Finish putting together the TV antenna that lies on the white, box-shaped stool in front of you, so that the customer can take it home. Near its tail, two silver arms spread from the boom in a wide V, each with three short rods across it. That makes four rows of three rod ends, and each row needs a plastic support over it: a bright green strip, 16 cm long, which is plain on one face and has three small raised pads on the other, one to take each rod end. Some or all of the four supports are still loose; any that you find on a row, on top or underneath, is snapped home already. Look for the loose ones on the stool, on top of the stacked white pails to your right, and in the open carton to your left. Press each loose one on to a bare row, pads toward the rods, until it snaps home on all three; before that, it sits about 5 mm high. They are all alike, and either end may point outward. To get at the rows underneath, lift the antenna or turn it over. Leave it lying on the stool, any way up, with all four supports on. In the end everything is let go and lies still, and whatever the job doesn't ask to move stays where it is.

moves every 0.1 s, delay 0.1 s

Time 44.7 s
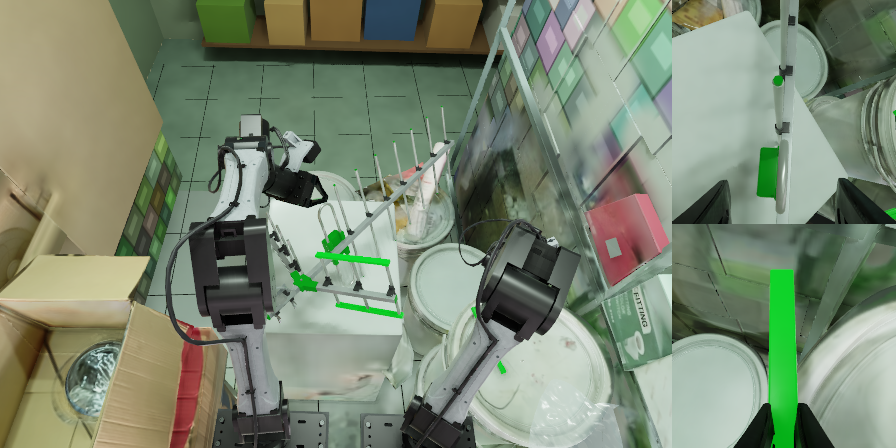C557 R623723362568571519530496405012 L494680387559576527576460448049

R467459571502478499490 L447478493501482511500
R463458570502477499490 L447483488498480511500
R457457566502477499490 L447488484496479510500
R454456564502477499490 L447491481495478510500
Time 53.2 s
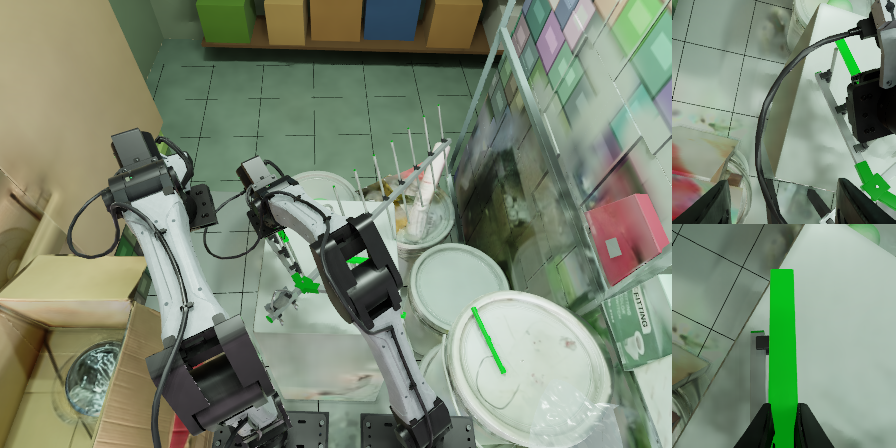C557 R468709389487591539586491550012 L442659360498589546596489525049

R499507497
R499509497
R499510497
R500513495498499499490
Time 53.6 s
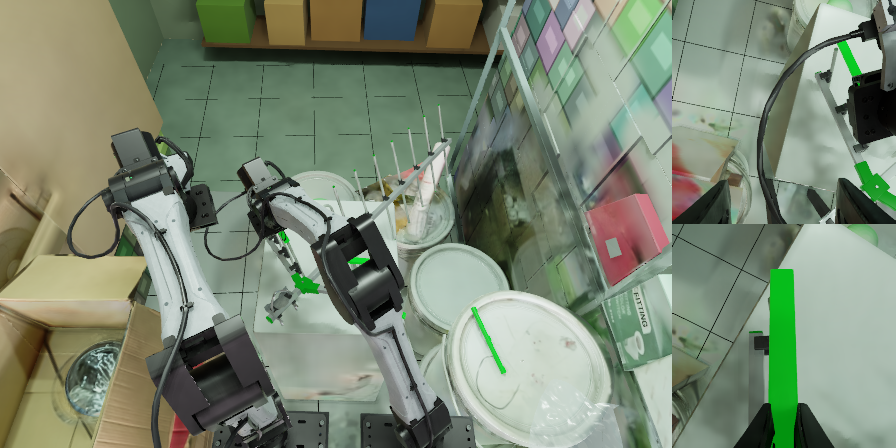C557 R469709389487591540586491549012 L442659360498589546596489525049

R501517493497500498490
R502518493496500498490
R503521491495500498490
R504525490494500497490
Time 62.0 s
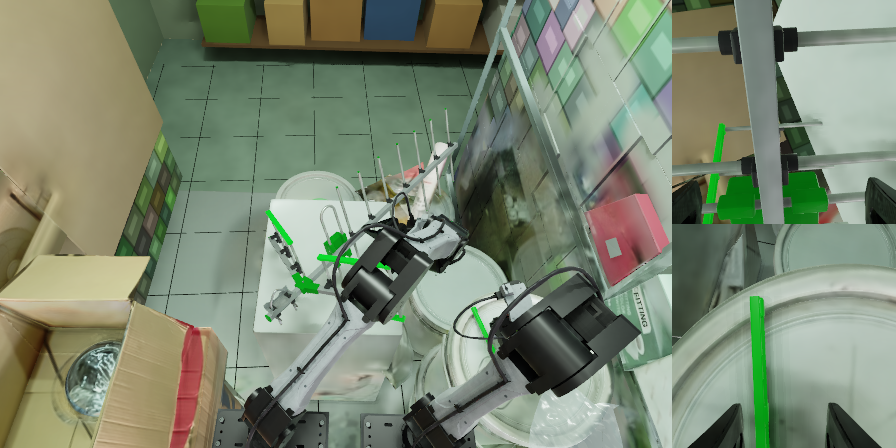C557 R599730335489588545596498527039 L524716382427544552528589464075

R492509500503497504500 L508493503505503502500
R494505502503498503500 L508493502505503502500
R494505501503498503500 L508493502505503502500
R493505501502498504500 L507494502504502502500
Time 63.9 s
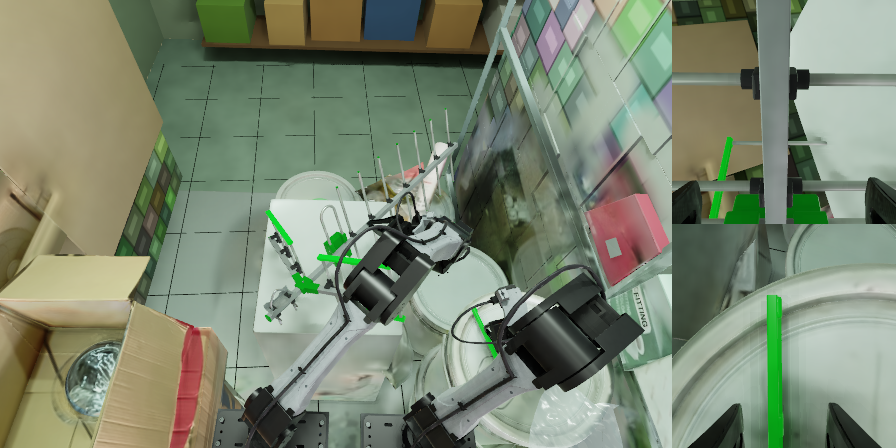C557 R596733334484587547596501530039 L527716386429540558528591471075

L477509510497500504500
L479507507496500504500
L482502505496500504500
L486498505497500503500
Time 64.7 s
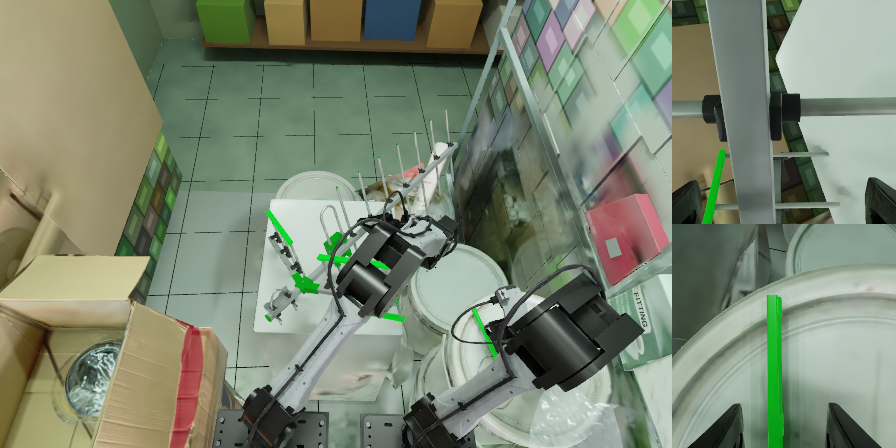C557 R596733334484587547596501530039 L522721390429540557526591468075

L491494502500499501460
L491493502500499500460
L493493503501499500460
L496490503501499499464
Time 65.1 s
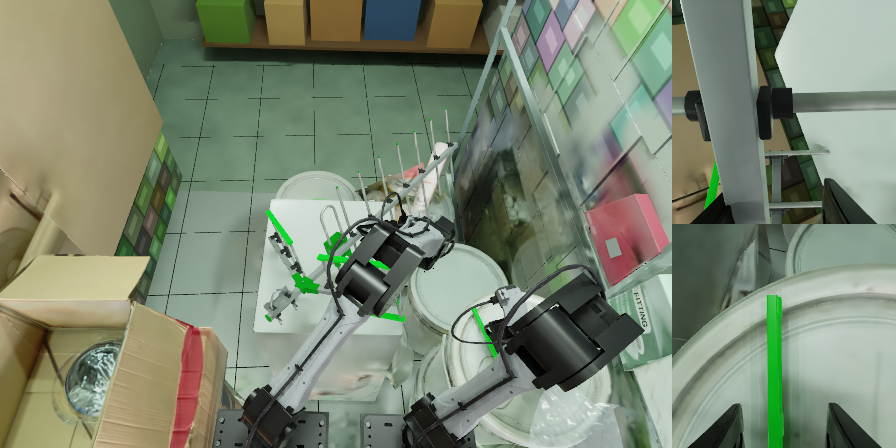C557 R596733334484587547596501530039 L520721390428539557524592468031

L500495501500500498475
L502501498498500498488
L503501498499500498488
L503500499499500498488
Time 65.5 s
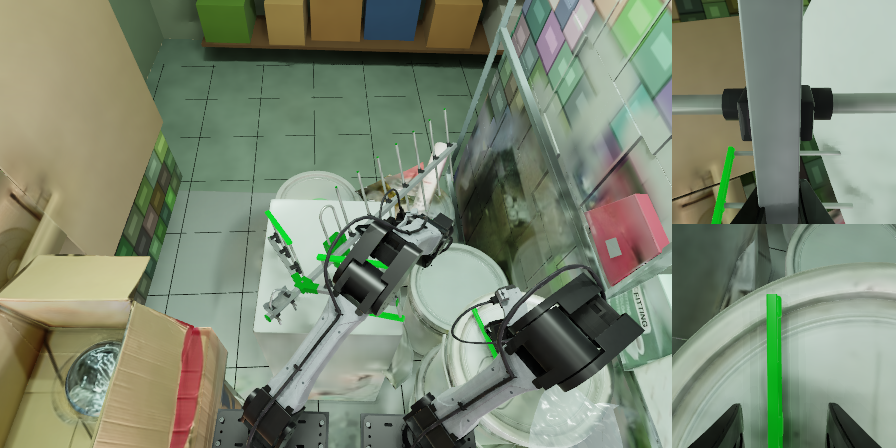C557 R597733334485587547596501530039 L519719391427538557524592469013

L503500499
L503500499
L503501499
L503500500
L502500500
L502500500
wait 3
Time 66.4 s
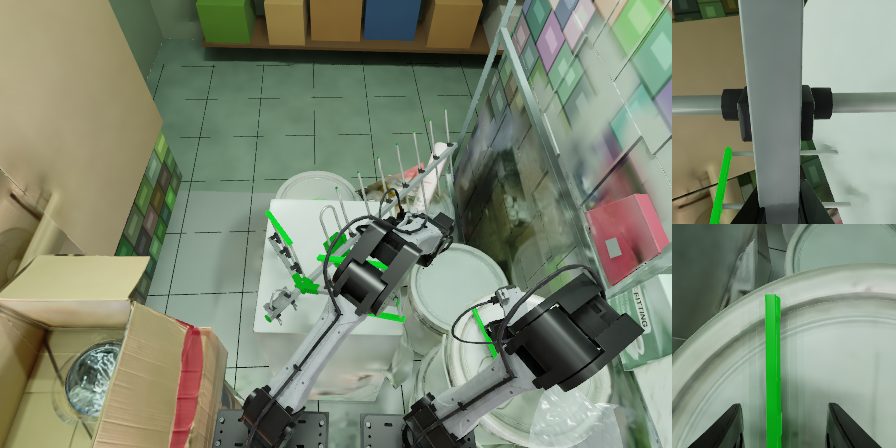C557 R597733334485587547596501530039 L519719391427539556525592468013

hold
L500488500
L500475500
L500458501501499498490
L501442505504499497490
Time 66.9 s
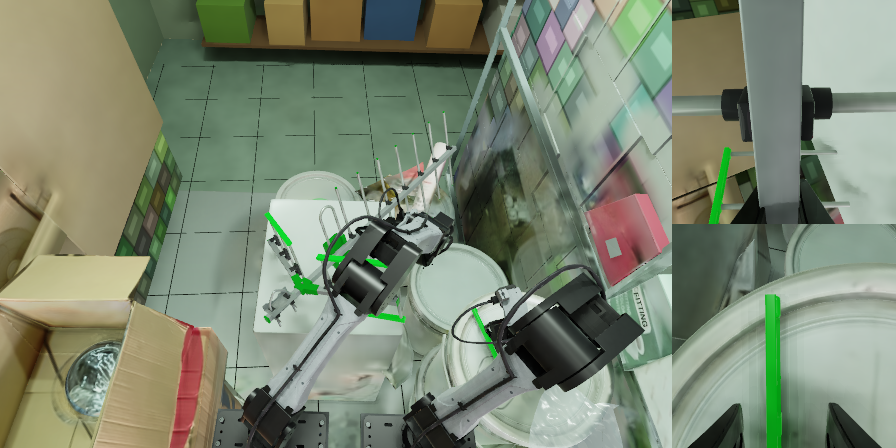C557 R597733334485587547596501530039 L519719389428543554526589464013

L498426510509493487490
L495416514514488479490
L488421517516483471490
L483433517516480468490
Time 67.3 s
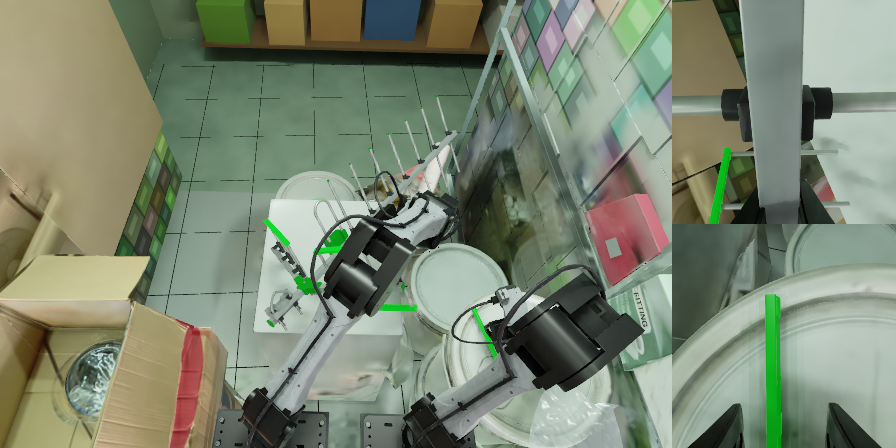C557 R597733334485587547596501530039 L519706387432557546544582463013

L480450514513479468490
L481463511511480469490
L483471510510481469490
L483473509509481468490
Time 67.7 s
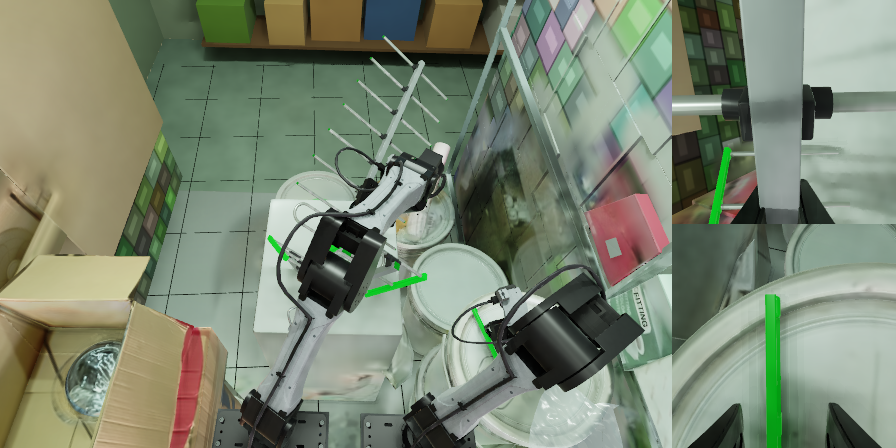C557 R597733334485587547596501530039 L515694390448577538578561485013

L481476510509481468490
L480480509508481468490
L481485511508481468490
L482487511507482467490
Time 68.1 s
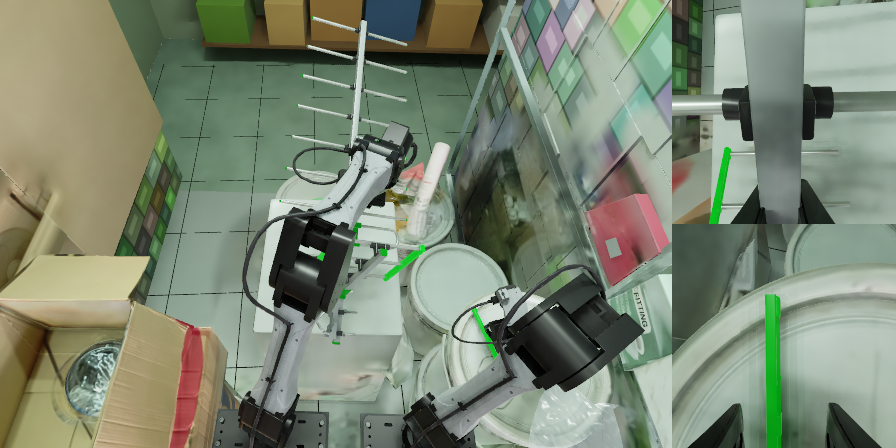C557 R597733334485587547596501530039 L510689393472589536596527507013

L484487513507483465490
L484487514507484464490
L485486516507486463490
L487485518507487462490
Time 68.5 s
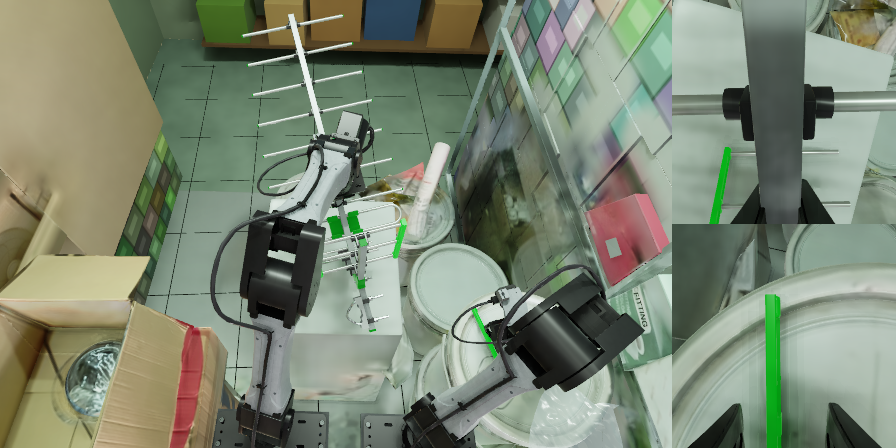C557 R597733334485587547596501530039 L504688397499592540596489526013

L489486520507489461490
L491486522507491460490
L491488524506493459490
L492489526506495457490
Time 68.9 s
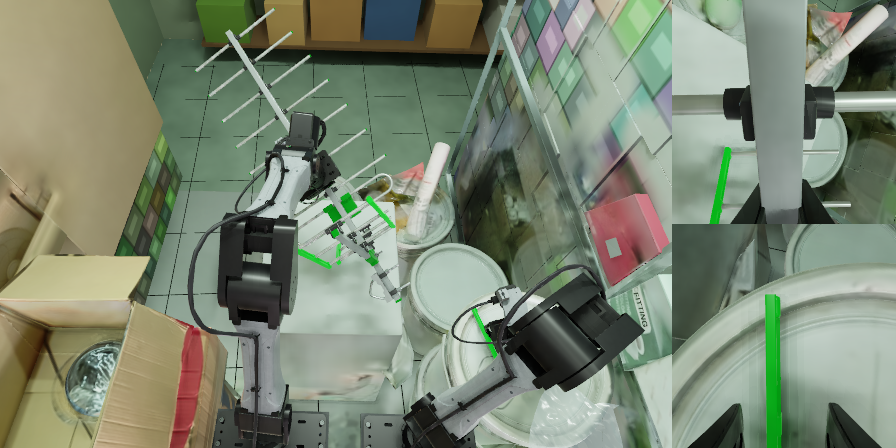C557 R597733334485587547596501530039 L498688405527582550580452537013

L492497530506498456490
L493512531504502456490
L494540527499506459490
L495558522496509461490
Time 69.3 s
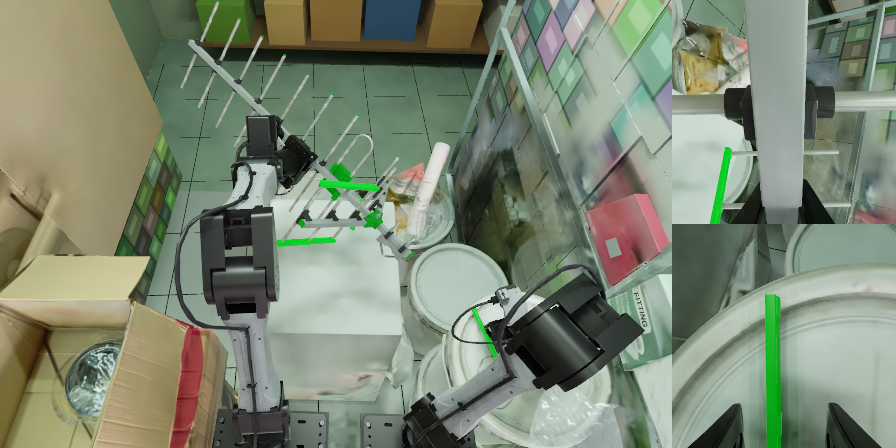C557 R597733334485587547596501530039 L491684418552555565551419528013

L500564511494509470490
L503559503494508479490
L505541500497506487490
L505529500501505492490
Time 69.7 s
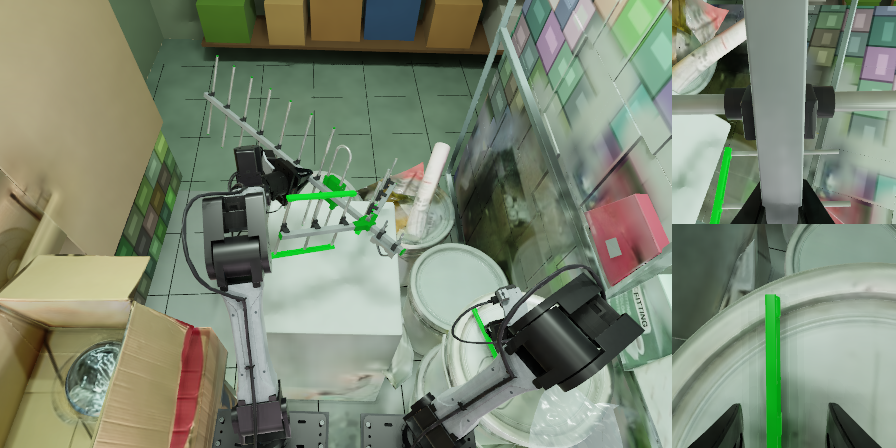C557 R597733334485587547596501530039 L489706423568541561528409530013

L502520501502503495490
L500518500501502497490
L499515499500502497490
L499511499
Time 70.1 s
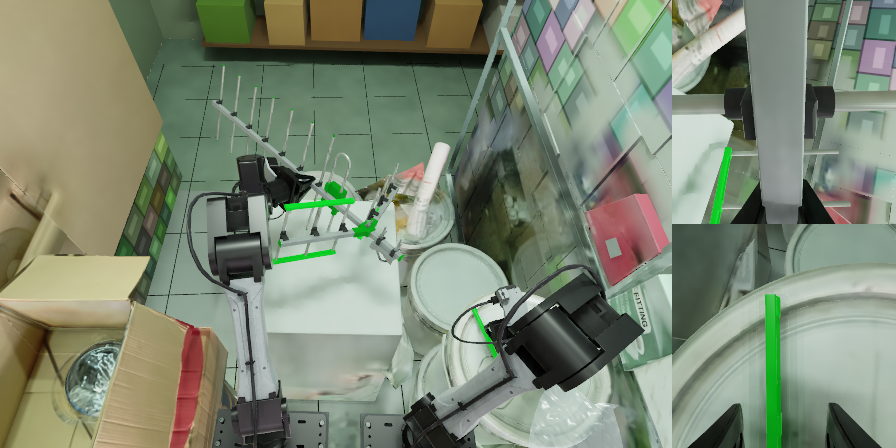C557 R597733334485587547596501530039 L490711423571538560526407528013

L499508500
L498506500
L498506500
L498506500
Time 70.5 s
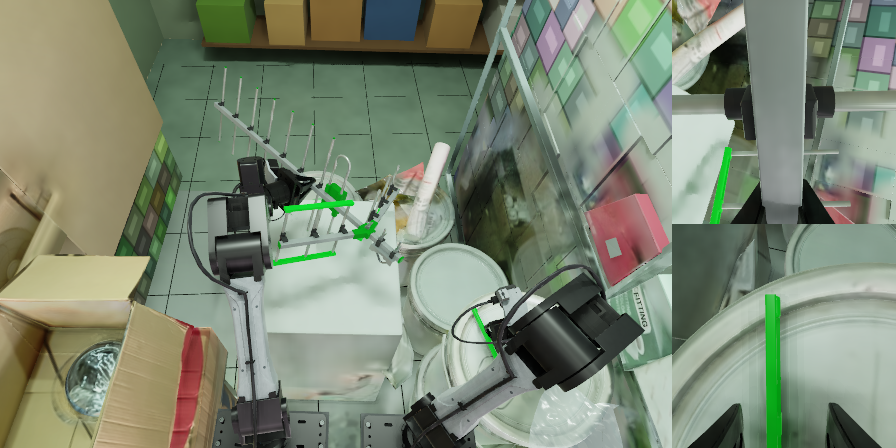C557 R597733334485587547596501530039 L491712423572537559525407527013

L498503501
L499499502
L499496503
L500495503
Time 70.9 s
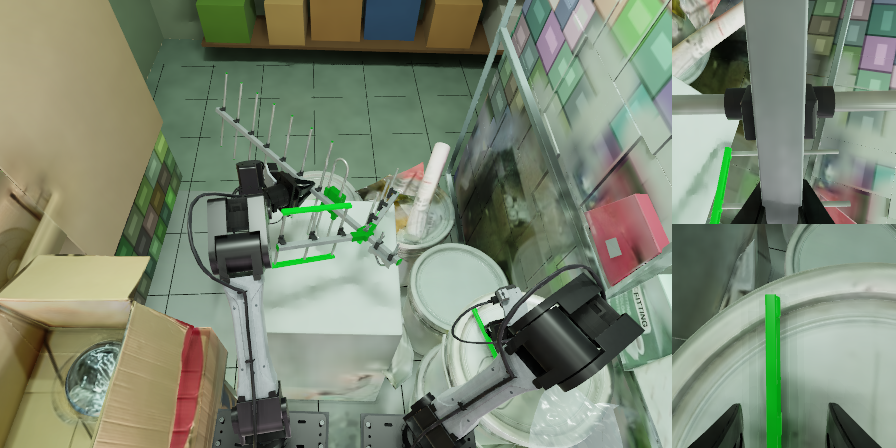C557 R597733334485587547596501530039 L490715422573536558524407528013

L500496503
L499497503
L500498502
L500498501
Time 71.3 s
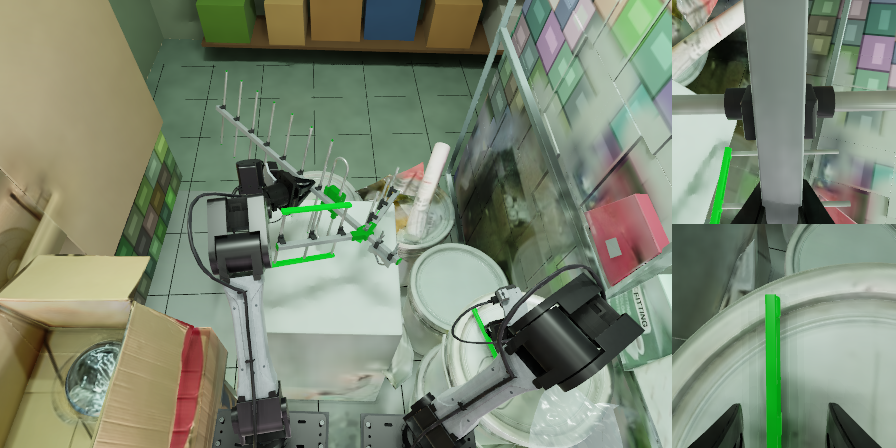C557 R597733334485587547596501530039 L490714423573536559524407527013

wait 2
L500503500
L500506500
L500507500
L500510499
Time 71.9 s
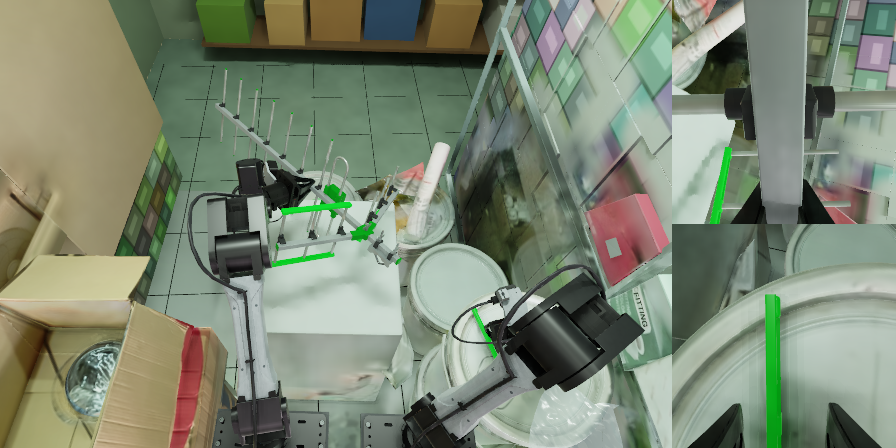C557 R597733334485587547596501530039 L490714423573535559524407526013

L500511499
L500511500
L500511500
L500511500
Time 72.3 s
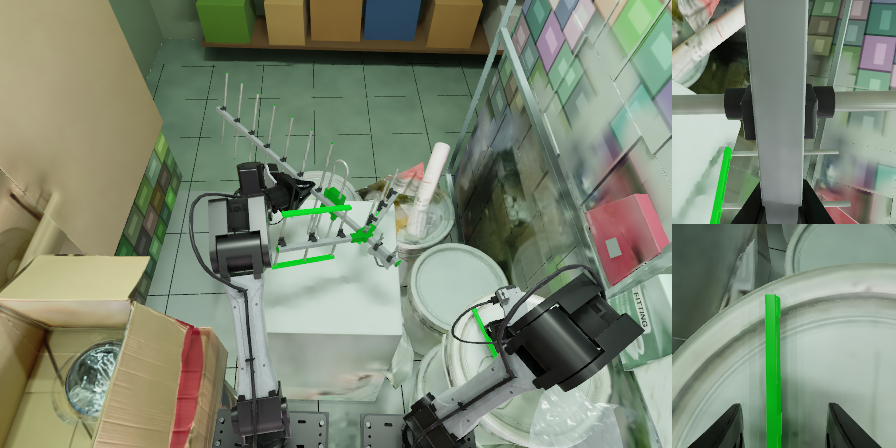C557 R597733334485587547596501530039 L490717423573535559524407527013

L500511500
L500511500
L500514499
L499517498
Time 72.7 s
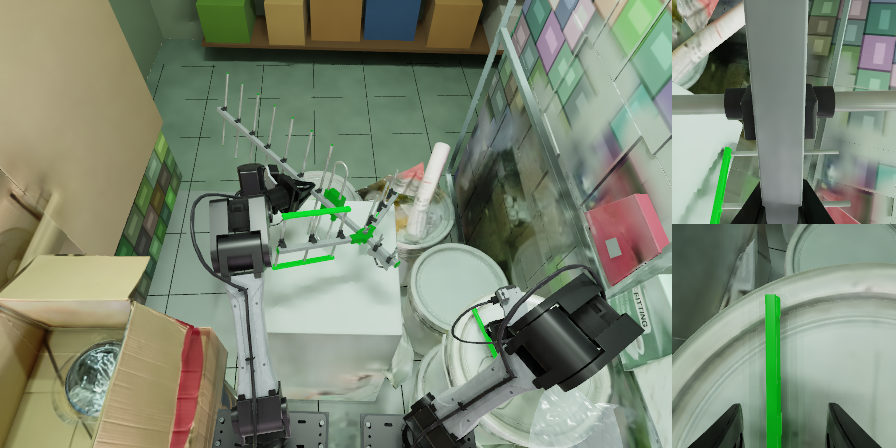C557 R597733334485587547596501530039 L490718424573534559524406525013

L499520497497499501490
L500500500500500500490
hold
hold
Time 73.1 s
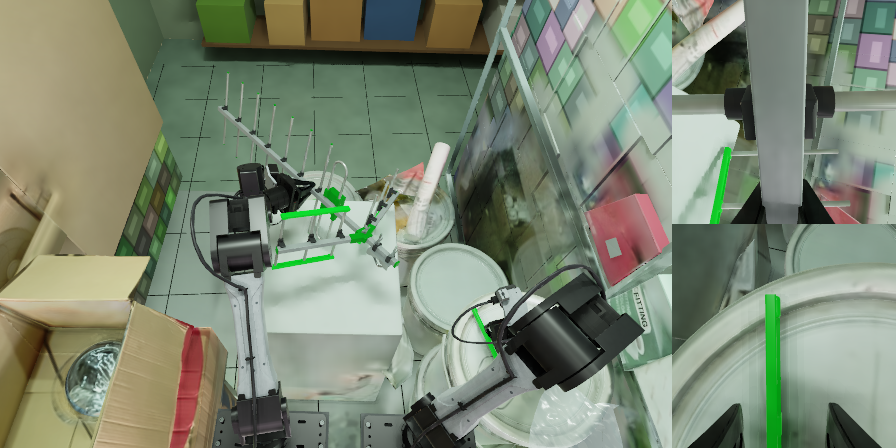C557 R597733334485587547596501530039 L490717424574533559523406525013

hold
R499503501501500501500
R499505502502500501500
R498508503503501501500
R498508504504501501500
R494508503504500502500
R491509501503500504500
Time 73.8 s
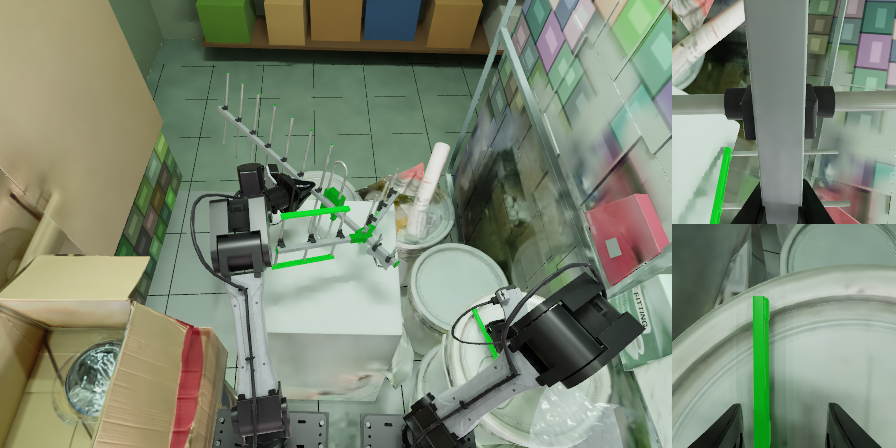C557 R598735336486586549596499530039 L490717424574533559523406525013

R489510501503501504500
R489510500504501504500
R487511500504501505500
R486511499503501506500
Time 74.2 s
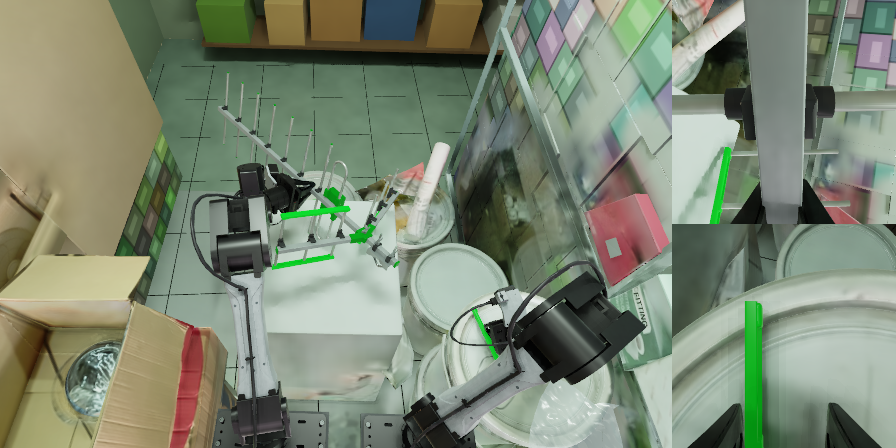C557 R598738337486584552595497530039 L490717424574533559523406525013

R487511499502501505500
R488510498501501505500
R489509497501501505500
R489509497501501504500
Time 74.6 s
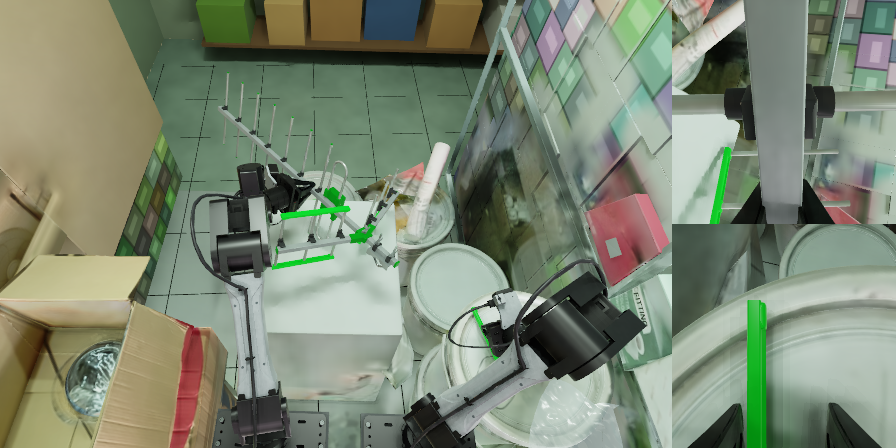C557 R597741337485583553596499529039 L490717424574533559523406525013

R491508498501501503500
R490509498501501503500
R489509497500501504500
R488509497500500504500
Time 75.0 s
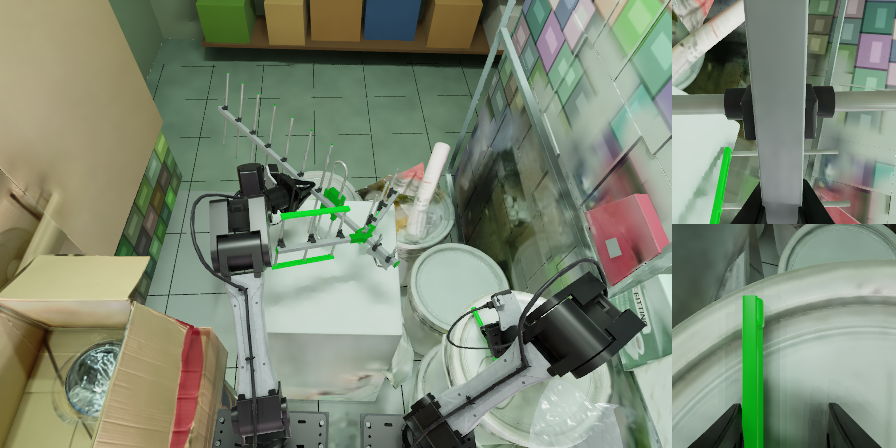C557 R598743337485583554596498529039 L490717424574533559523406525013

R489509497500500504500
R491509498501500503500
R492509498501500503500
R492509499
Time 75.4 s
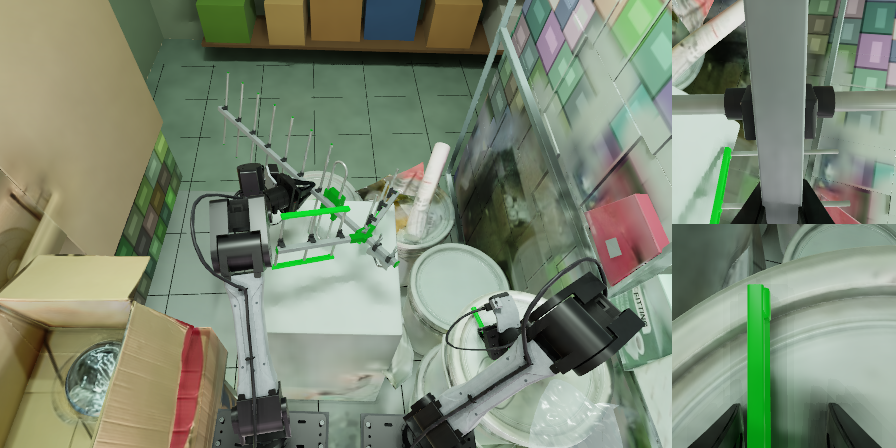C557 R597745337484583553596500529039 L490717424574533559523406524013

R493509499
R494507499
R500500500500500500500
hold
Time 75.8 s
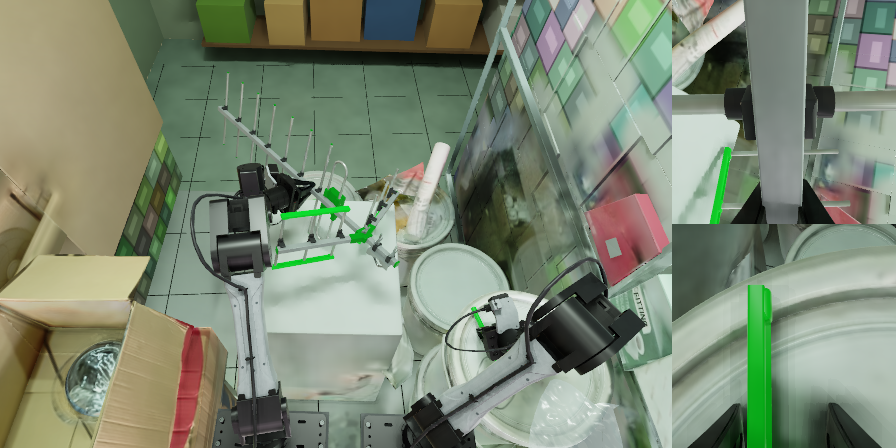C557 R596746337483582555596500529039 L490717424574533559523406524013

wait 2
R500496500
R500493500
R501493501500500499461
R502493501501500499461
R502493502501500499485
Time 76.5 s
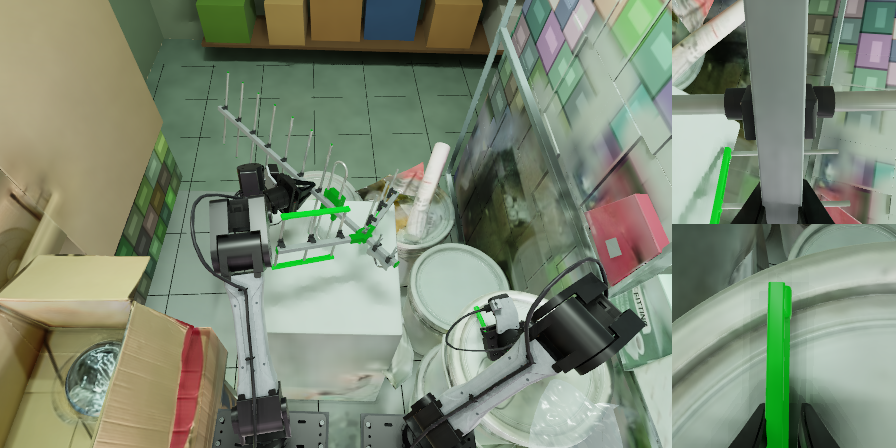C557 R596746337482582554596501529012 L490717424574533559523406524013

R502493502501500499492
R502493502502500498492
R503493503502500498492
R502493502
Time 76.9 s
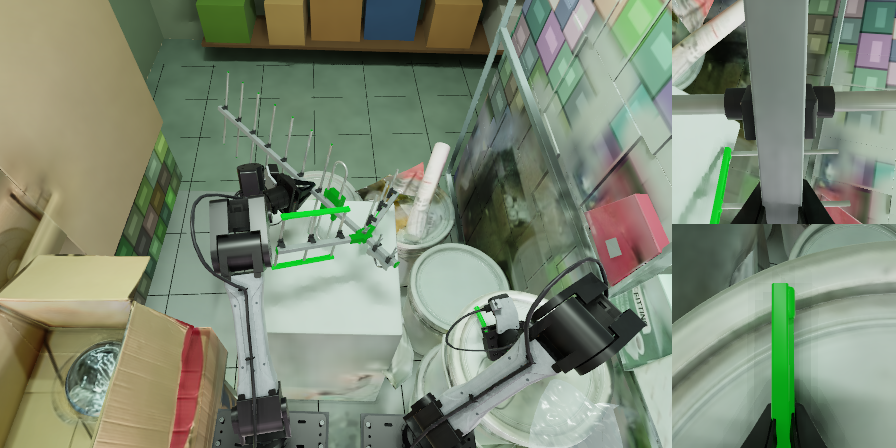C557 R596746337482582554596502529008 L490717424574533559523406524013

R501495501
R499497501
R498500500
R497500499
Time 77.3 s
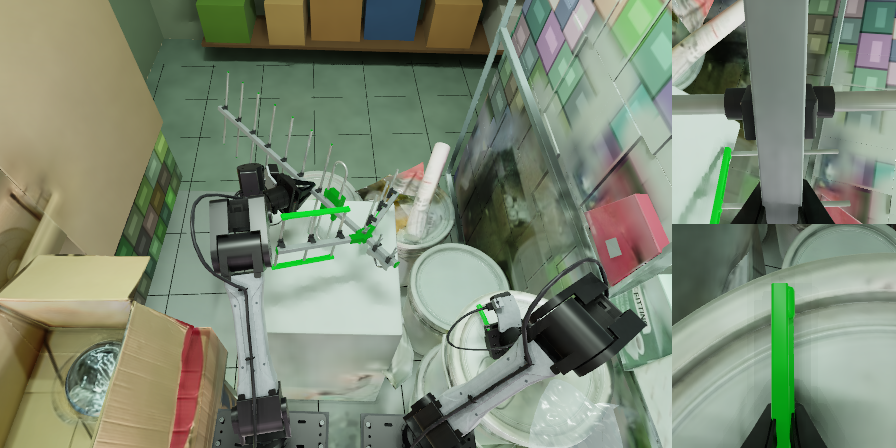C557 R597744337484582555596500529008 L490717424574533559523406524013

R497500499
R498500500
hold
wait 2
R499500500500500500516
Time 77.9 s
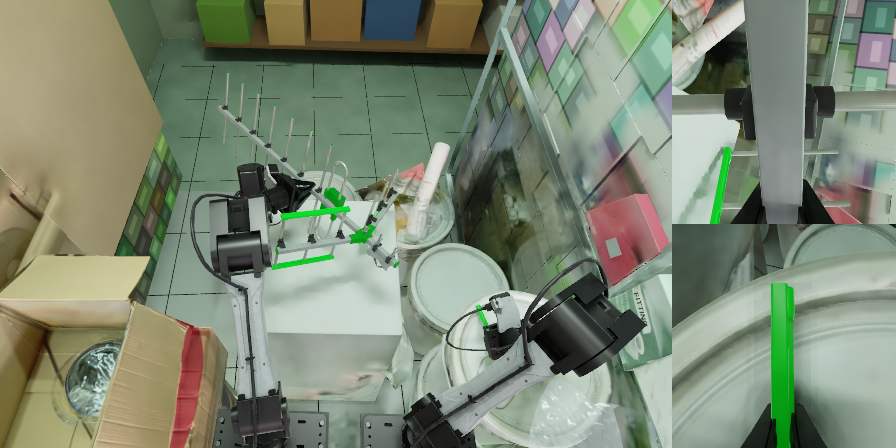C557 R597744337483582554596500529008 L490717424574533559523406524013

R499500500500500500516
R499500500500500500513
hold
hold
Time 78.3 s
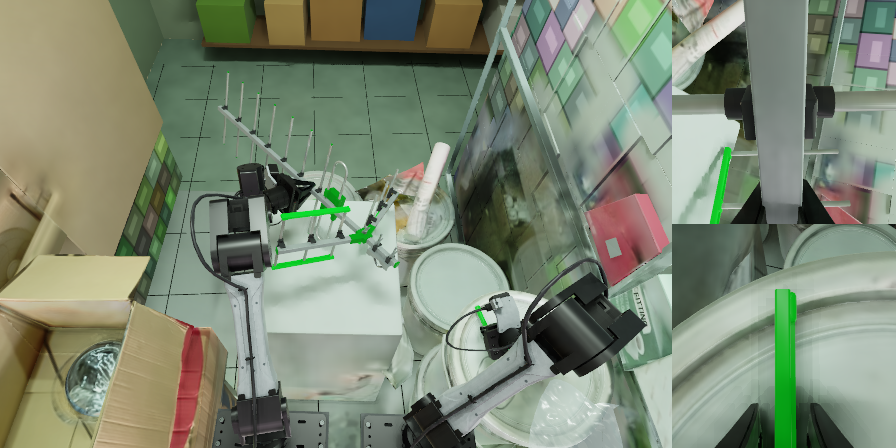C557 R596744337483582555596500529023 L490717424574533559523406524013

hold
R499499503
R499497505
R499497505
R498497506
R498498505
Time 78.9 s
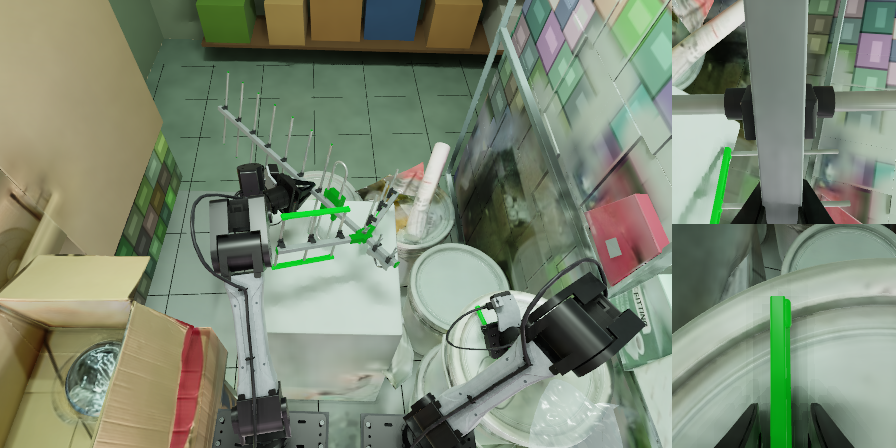C557 R597743338484582555596500528024 L490717424574533559523406524013

R498499503
R499500502499500500476
R499501501499500500476
R499501501499499500493
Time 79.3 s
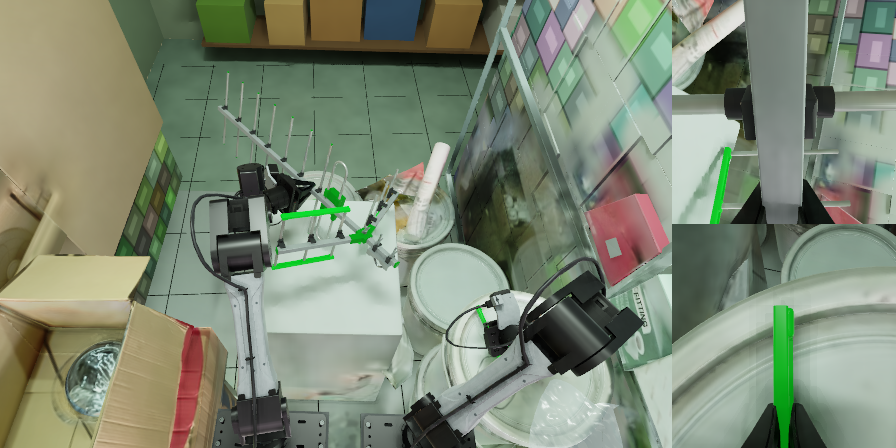C557 R597743338484582555596500528008 L490717424574533559523406524013

R499501501499499500493
R499501501499499500493
hold
hold
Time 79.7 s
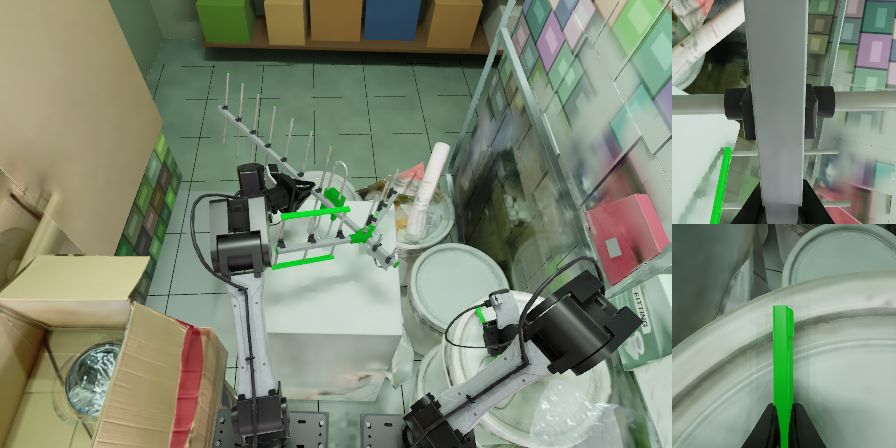C557 R596743339484582555596500529008 L490717424574533559523406524013

hold
hold
R502501500
R502500500
R502501500
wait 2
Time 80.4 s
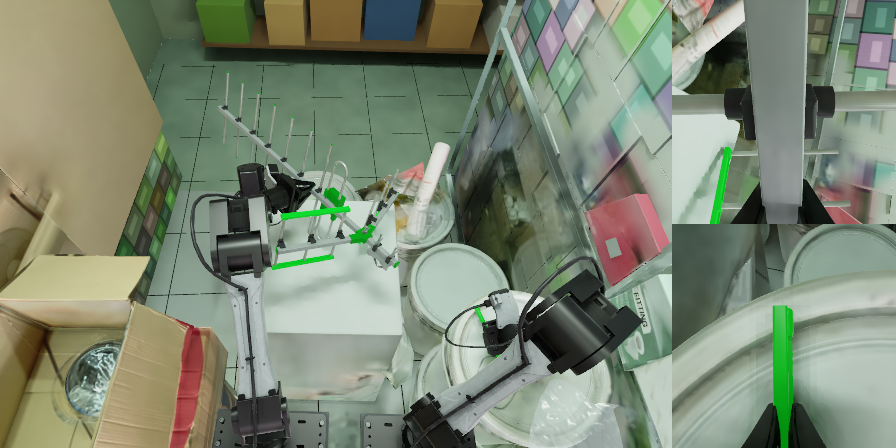C557 R596743339483582555596500529008 L490717424574533559523406524013

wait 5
R501487502501501501493
R501473504501502501493
R507463518503508503493
R514458534506514505493
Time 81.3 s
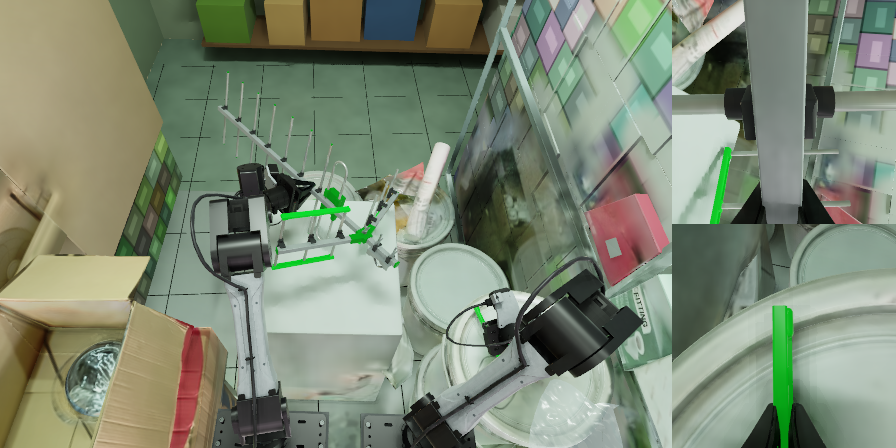C557 R595740339482583553596503528008 L490717424574533559523406524013

R513467549508521512493
R509475556510527519493
R504478562511529525493
R498482563511529531493
